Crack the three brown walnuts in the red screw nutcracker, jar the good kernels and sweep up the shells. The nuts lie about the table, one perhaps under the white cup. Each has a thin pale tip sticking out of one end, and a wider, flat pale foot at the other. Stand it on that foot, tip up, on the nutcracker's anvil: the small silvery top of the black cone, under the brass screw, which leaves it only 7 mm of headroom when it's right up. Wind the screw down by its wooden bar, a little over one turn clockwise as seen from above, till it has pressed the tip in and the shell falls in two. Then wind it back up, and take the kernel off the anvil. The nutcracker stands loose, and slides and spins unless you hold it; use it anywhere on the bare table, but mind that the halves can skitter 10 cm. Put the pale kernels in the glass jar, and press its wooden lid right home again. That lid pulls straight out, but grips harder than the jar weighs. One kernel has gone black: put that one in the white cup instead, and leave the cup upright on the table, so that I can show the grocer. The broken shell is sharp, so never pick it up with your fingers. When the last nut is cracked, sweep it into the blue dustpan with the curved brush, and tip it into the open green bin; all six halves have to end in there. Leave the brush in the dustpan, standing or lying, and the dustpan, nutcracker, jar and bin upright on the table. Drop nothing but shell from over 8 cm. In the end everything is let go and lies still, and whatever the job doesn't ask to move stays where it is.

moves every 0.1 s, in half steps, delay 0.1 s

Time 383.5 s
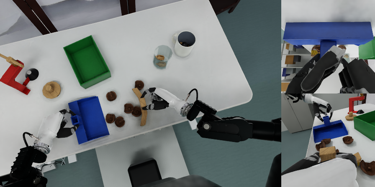C575 R496680294409534476482520596037e600627259 L432684277573564525468499595034e384599208

R430504494
R430504495
R431498498
R432498496499496502490
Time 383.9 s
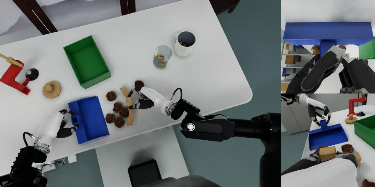C575 R482681295409534476482521596037e590634262 L432684277573564525468499595034e384599208

R432498488499488502490
R433498480498482499490
R437498475498482499490
R438498471500484500490e453512507
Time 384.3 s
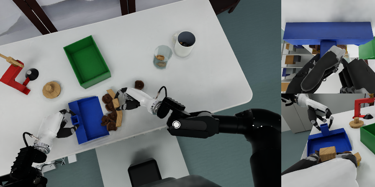C575 R468680293412533467473521594037e578637266 L432684277573564525468499595034e384599208

R439498469499490502490e450514504
R436496470
R436496472
R436492472
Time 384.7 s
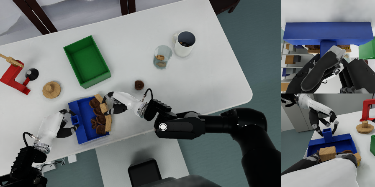C575 R456680288413533464470521593037e569639267 L432684277573564525468499595034e384599208

R460494480
R483498488
R499504497
hold
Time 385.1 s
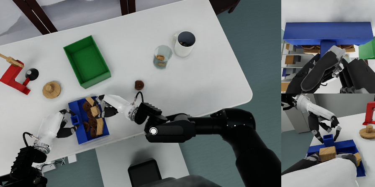C575 R451679286413532463469521593037e564639267 L432684277573564525468499595034e384599208

hold
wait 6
R519480506
R538458513
R555450531
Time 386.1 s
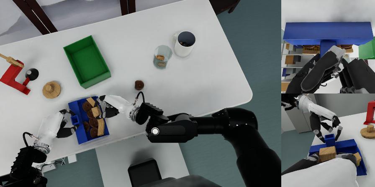C575 R453677285413532463468522592037e567638268 L432684277573564525468499595034e384599208

R567454539503498499490
R590478560503496497490e580446514
R606496574503492497490e587444506
R615506585504494495490
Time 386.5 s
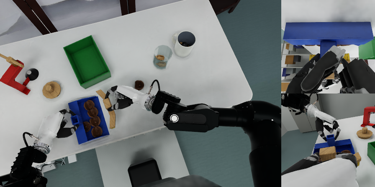C575 R470670294415533458463522590037e581629270 L432684277573564525468499595034e384599208

R617508586504496495490
R616510581502494494490
R616508581502494494490
R600504572503496497490
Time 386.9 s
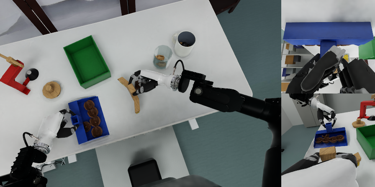C575 R490672307419535453458522588037e593622269 L432684277573564525468499595034e384599208

R585502562503498499490
R556500542503498499490
R535500529
R515498513
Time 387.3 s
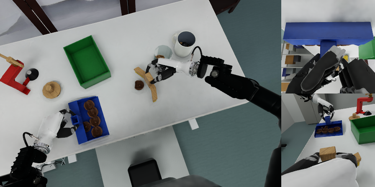C575 R504673318420537452457521588037e596618268 L432684277573564525468499595034e384599208

R506498506
hold
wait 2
R499508497499508502490
R497518497499516504490
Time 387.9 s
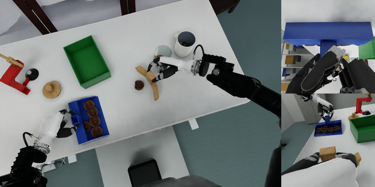C575 R505673319420537453458521588037e596618268 L432684277573564525468499595034e384599208

R491538489496526505490
R485548482496534507490
R462534468494508504490
R444512464495480503490
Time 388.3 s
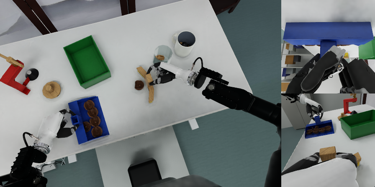C575 R502681316412534466472522593037e596623266 L432684277573564525468499595034e384599208

R436496472499474502490
R437496473502476501490
R439496467502484501490
R440494465501492503490
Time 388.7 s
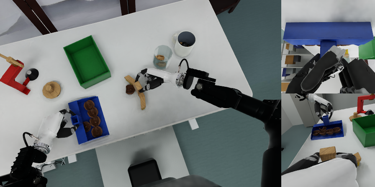C575 R490681310419534452457521588037e590626269 L432684277573564525468499595034e384599208

R442498459
R443498458
R443498456
R444498454497500501490
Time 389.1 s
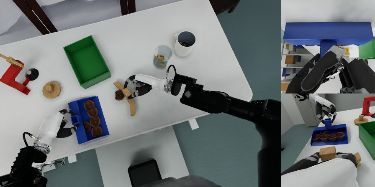C575 R480680303419533452456521587037e585629269 L432684277573564525468499595034e384599208

R444498454497510501490
R442498453500516500490
R441498449499518502490
R441496451499518504490
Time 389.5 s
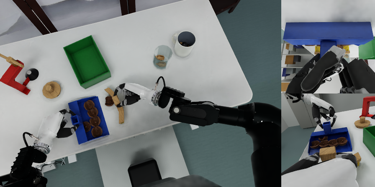C575 R470681296415534459465521591037e579633269 L432684277573564525468499595034e384599208

R439496456497510503490
R435494461
R432490471
R431490473
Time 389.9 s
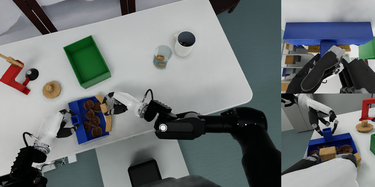C575 R458680288412533465471522593037e570638268 L432684277573564525468499595034e384599208

R457492483
R484494490
hold
hold
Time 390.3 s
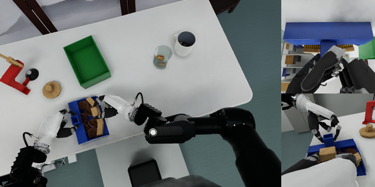C575 R451679285413533464470522593037e564639268 L432684277573564525468499595034e384599208

hold
hold
R518476508
R539454515
R569446521
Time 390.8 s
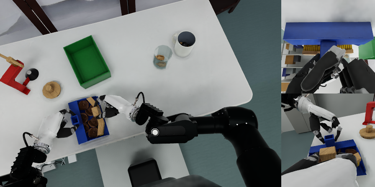C575 R453676286412532464470522593037e567638268 L432684277573564525468499595034e384599208

R587450517 Le496514482
R600468517501504498490 L496474499502500494490e489504458
R605484514 L488452492504498487490
R581496510e571464490 L476418528504502493490
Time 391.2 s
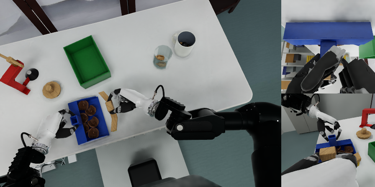C575 R472666288412532464470521593037e583630269 L432680277576560526468500595034e383598203

R554500510e544470494 L465400560
R523498506 L461390592509506505490
R507498504 L459402596506508506490
R502500501 L460434607504506506490
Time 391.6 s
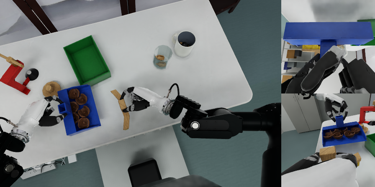C575 R479666289412533465471521593037e591626268 L425666288576561523470501595034e383592201

L462462618504506506490
L466490626503506505490
L469502631503506503490
L471512631501506503490
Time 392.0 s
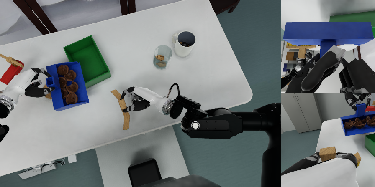C575 R479666289412533465471521593037e591626268 L414660315575563521473499596034e389594217

L474516622
L491510577
Re497490508 L511502548496504511490
Re497490508 L514494545493504521490
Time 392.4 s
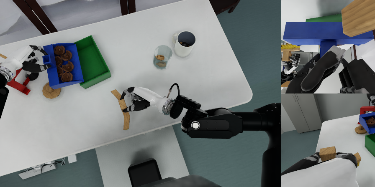C575 R479666289412533465471522593037e591626268 L409663331573566520475499597034e398600233

R499496504 L529474539494502530490
L540470520492502537490
L547466511491504539490
L546466513491502539490
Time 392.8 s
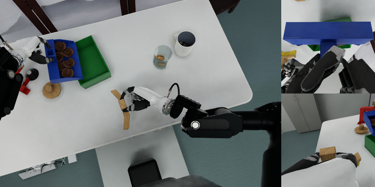C575 R479666289412533465471521593037e591625268 L412660337554583515475499597034e406596240

L550470515489502539490
L552476513489504539490
L554480514492504537490
L554486514492502537490
